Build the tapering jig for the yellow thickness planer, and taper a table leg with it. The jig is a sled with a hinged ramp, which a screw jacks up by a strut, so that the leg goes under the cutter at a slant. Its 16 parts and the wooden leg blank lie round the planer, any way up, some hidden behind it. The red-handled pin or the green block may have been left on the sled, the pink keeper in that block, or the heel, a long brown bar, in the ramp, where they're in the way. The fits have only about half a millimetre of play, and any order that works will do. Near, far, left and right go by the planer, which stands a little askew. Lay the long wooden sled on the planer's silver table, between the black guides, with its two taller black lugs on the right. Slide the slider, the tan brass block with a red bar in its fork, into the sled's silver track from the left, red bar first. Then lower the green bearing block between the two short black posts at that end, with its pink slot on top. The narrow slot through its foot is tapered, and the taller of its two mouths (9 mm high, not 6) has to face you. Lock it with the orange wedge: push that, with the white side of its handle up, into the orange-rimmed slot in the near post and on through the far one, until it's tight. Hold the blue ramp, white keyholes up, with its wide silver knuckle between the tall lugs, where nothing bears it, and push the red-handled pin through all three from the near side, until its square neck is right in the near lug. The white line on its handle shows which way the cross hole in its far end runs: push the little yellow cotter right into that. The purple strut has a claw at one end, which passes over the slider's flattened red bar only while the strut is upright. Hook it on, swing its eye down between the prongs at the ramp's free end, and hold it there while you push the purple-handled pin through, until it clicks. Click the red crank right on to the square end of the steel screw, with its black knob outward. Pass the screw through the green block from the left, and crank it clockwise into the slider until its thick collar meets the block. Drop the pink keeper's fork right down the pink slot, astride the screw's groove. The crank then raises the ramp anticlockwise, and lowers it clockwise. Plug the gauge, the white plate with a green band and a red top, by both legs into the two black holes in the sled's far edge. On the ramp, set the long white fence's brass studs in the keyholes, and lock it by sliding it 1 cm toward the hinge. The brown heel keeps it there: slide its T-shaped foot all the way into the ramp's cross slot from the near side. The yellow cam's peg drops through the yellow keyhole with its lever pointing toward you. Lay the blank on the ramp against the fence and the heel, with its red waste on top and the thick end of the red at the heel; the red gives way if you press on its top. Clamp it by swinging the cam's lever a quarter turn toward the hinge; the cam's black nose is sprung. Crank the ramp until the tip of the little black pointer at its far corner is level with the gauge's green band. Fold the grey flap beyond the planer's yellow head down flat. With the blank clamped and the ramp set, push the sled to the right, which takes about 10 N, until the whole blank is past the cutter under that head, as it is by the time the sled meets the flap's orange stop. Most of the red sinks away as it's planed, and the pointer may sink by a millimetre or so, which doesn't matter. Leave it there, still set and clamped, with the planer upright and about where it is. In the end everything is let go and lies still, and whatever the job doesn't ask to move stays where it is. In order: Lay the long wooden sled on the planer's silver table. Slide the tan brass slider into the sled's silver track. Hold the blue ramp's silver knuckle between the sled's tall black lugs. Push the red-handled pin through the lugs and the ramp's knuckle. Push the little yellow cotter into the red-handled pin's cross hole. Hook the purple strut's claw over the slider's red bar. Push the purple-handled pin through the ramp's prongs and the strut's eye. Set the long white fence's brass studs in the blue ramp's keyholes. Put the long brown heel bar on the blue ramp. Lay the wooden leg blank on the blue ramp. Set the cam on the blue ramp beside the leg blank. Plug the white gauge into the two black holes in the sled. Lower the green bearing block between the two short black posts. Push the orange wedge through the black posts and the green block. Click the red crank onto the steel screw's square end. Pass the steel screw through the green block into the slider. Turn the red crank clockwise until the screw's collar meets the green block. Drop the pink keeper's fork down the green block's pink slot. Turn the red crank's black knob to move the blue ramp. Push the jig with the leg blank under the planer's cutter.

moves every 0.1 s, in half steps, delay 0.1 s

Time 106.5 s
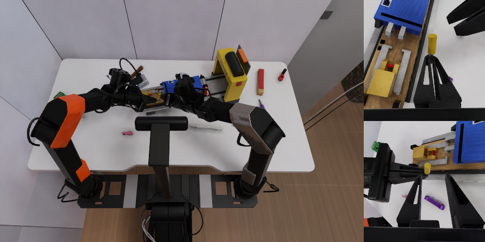C562 R488686378441557557579556526032 L481694379577558526543482412003

L504496502
L501496502
hold
L500496500
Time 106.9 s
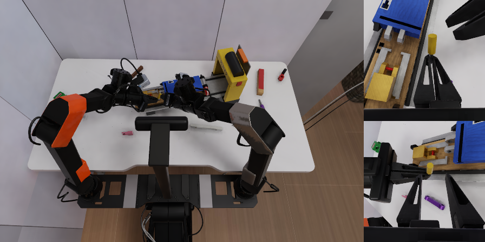C562 R488686378441557557579556526032 L481694379577558526543482412003

L498496501
L498496501
L498496501
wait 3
R492502506500500497500
R482506510
R480512514
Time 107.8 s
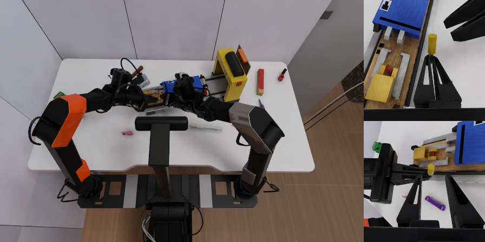C562 R486685379440556557578556527032 L481694379577558526543482412003

R485516513
R489514512
R493508507
R495508506
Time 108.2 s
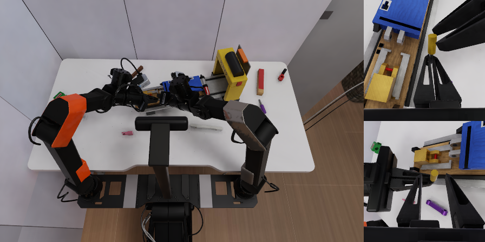C562 R484688381441557557579556526032 L481694379577558526543482412003

R494508509
R491508511
R491508508
R496506505502500499468
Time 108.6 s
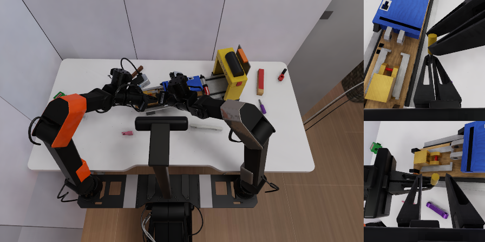C562 R482689382441557557579556527032 L481694379577558526543482412003

R500504503502500499468
R500502500500500500483
R498500501500498500492
R498500501500498500493
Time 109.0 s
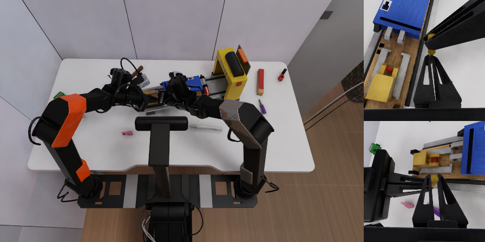C562 R482689383441557557579555527009 L481694379577558526543482412003

R499500498500500500492
hold
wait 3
L500500500500500500518
L500500500500500500518
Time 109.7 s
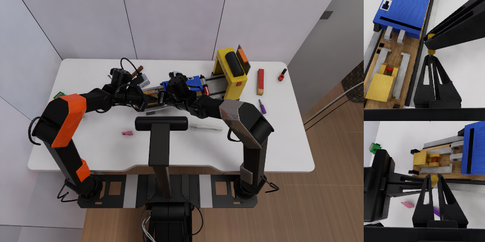C562 R482689383441557557579555527009 L481694379577558526543482412007

L500500500500500500513
hold
hold
hold
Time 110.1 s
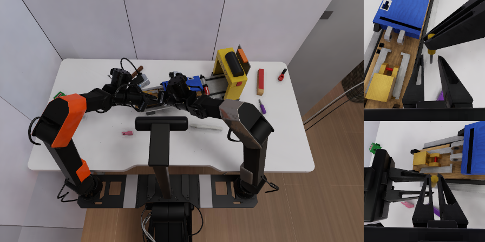C562 R482689383441557557579555527009 L481694379577558526543482412020

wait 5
L488490496
L474480494
L467472494
L467468494
L479478495
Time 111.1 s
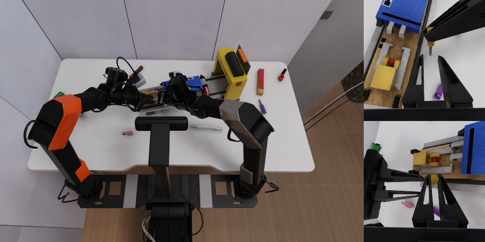C562 R482689383441557557579555527009 L477691377577558525543481412020

L490486500
L497494500
hold
hold
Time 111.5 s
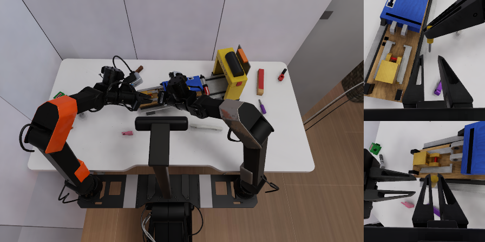C562 R482689383441557557579555527009 L476689377578558526543482412020

hold
R522492521507502493492
R545482540512504486492
R558476552516506484492
R541476537513506491492
R543480534511506492492
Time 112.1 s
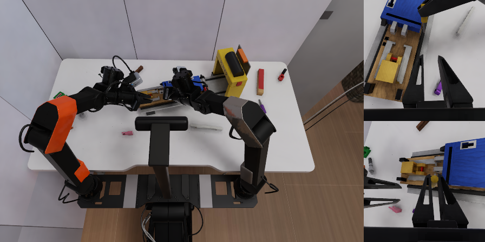C562 R491687390448557563584545529009 L475689377578558526543482412020

R553482538514504485492
R565480548515508483492
R544482532510506490492
R543486531508506490492 L509492523504504492500
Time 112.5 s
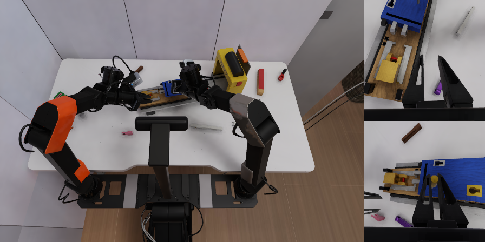C562 R500684397455556570589534530009 L475689377578558526543482412020

R557490536510506483492 L519486548508506487500
R567488544512508482492 L524488566507506485500
R548490530508506490492 L516500547503504491500
R545494530509506489492 L516504555505506489540
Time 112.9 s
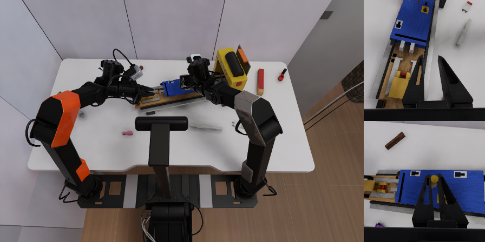C562 R510683404464556574593522529009 L479685385584549525537483409020

R555498537510506483492 L522498563507510485540
R565502545511510480492 L524498581509508484540
R546502531506508488492 L517510559505504489540
R537508528505506489492 L517518559504506488531
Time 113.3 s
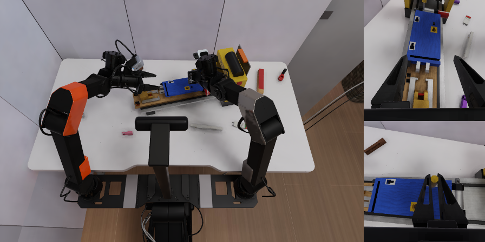C562 R521682411473555579596510526009 L483682396590538523530486406082

R541512530507506485492 L520516564506510484515
R550516536506508484492 L522518580510510483500
R532514522502504489492 L513526554503506491500
R515520511 L513536554505506489500
